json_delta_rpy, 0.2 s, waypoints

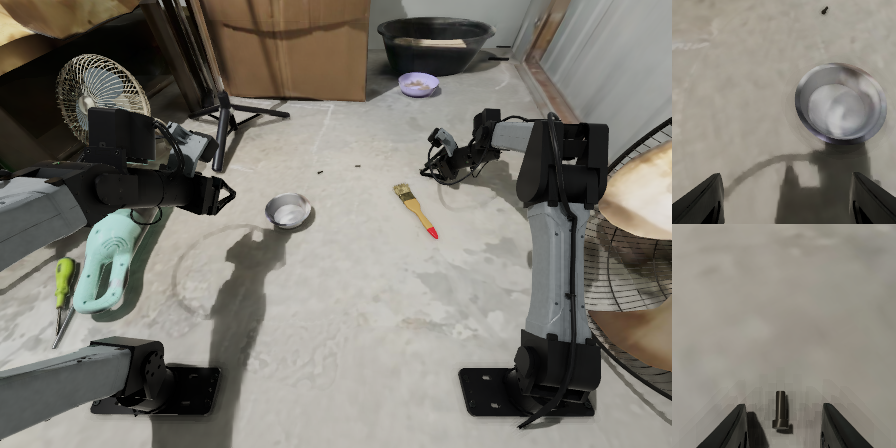R 580 -266 14, 39 66 -64, 87 -49 2, 37. L 319 243 173, 69 -28 -67, -38 -93 -1, 62. Camera -80 -1 545, 64 1 -77, 1 -100 -1

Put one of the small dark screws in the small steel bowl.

{"right": {"position": {"x": -0.5, "y": 0.3, "z": -9.6}, "rotation": {"roll": -0.2, "pitch": 0.6, "yaw": -0.4}, "grip": 0.00}, "left": {"position": {"x": 0.0, "y": -0.1, "z": -0.3}, "rotation": {"roll": 0.2, "pitch": 0.1, "yaw": -0.1}}}
